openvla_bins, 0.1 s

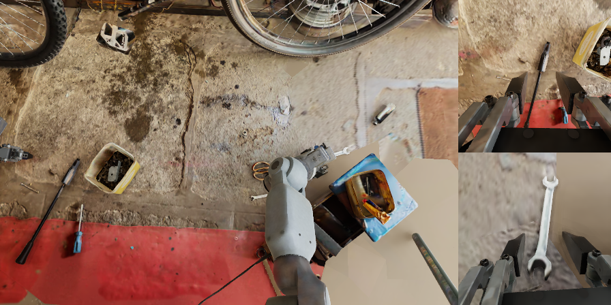R 311 22 1049, 54 -12 83, 50 84 -20, 49. L -538 7 817, 5 11 99, 99 14 -7, 36. Camera 1028, 2 -25 -97

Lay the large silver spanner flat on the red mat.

129 128 129 128 128 128 122 128 128 128 128 128 128 90
